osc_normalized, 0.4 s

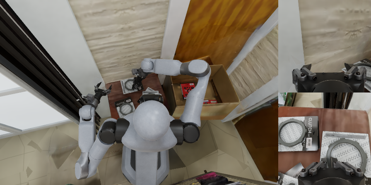R 416 119 70, -15 41 -90, 94 34 0, 13. L 415 324 155, 92 -27 -29, -27 -96 3, 90. Camera -176 34 1165, 45 2 -89, 2 -100 -2

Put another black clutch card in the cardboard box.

[-0.003, 0.004, 0.001, 0.000, 0.000, 0.000, 1.00, 0.000, 0.000, 0.000, 0.000, 0.000, 0.000, -1.00]
